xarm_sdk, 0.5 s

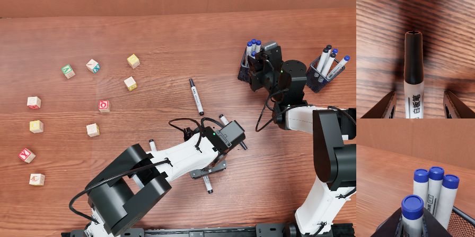R 503 -183 109, 88 35 -33, 37 -93 1, 14. L 198 -24 13, -1 0 -100, 27 -96 0, 41. Camera 29 32 896, 35 2 -94, -3 -100 -3
right.set_servo_cartesian([503.2, -183.5, 108.7, 178.5, -70.9, 23.3])
right.set_gripper_position(119)
left.set_servo_cartesian([197.9, -23.8, 13.1, -179.9, 0.7, 15.4])
left.set_gripper_position(345)

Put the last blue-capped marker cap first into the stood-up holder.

right.set_servo_cartesian([505.4, -183.4, 111.8, 178.0, -71.3, 23.7])
right.set_gripper_position(452)
left.set_servo_cartesian([195.2, -20.1, 10.2, -179.4, 0.7, 15.5])
left.set_gripper_position(0)
